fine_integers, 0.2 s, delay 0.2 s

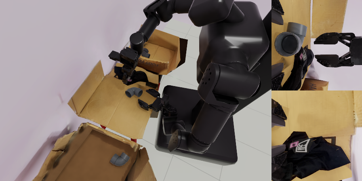R 410 -50 167, 9 -8 -99, -29 -96 5, 41. L 300 28 120, 89 -45 -11, -45 -89 1, 79. Camera 231 543 1031, 11 -51 -86, -98 -21 0
40967,-5042,16690,30390,-4461,1530,4114,29983,2811,11957,20737,-4895,18565,7931

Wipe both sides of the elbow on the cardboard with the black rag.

40976,-5054,16687,30392,-4460,1544,4052,29996,2452,12083,20598,-5071,18532,7870
